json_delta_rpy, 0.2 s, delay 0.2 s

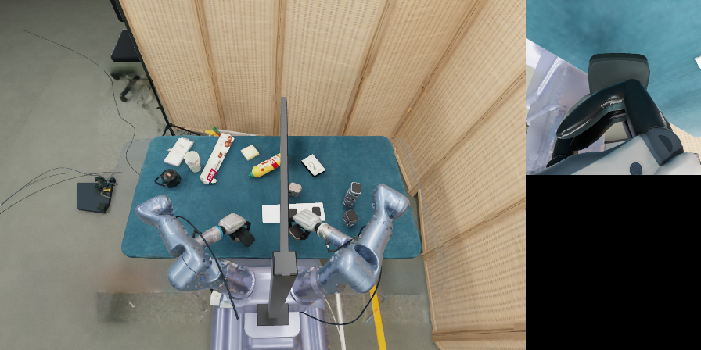R 241 -104 135, -40 44 -80, 74 67 0, 57, tips -25 92 116, -40 139 132, -35 80 77, -48 80 63, -63 77 56. L 239 132 80, -38 -45 -81, 77 -63 0, 46, tips 14 96 111, 33 137 133, 34 76 83, 44 79 65, 61 78 58. Camera -173 17 1266, 52 3 -85, 4 -100 -1

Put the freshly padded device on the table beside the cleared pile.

{"right": {"position": {"x": 2.0, "y": -15.4, "z": 2.5}, "rotation": {"roll": 0.1, "pitch": -0.1, "yaw": -0.5}, "grip": 0.37}, "left": {"grip": 0.29}}
